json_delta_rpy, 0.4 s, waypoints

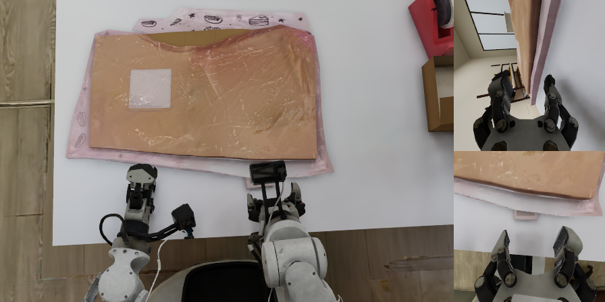R 335 -109 57, 57 3 -82, 6 -100 0, 93. L 394 155 62, 93 -20 -30, -31 -2 -95, 63. Camera 231 -6 1131, 19 -1 -98, -7 -100 0

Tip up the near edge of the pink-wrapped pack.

{"right": {"position": {"x": -6.0, "y": 9.3, "z": -7.6}, "rotation": {"roll": 0.0, "pitch": 0.9, "yaw": -0.3}}, "left": {"position": {"x": -1.3, "y": -6.8, "z": -8.5}, "rotation": {"roll": 2.1, "pitch": -0.6, "yaw": -0.8}}}
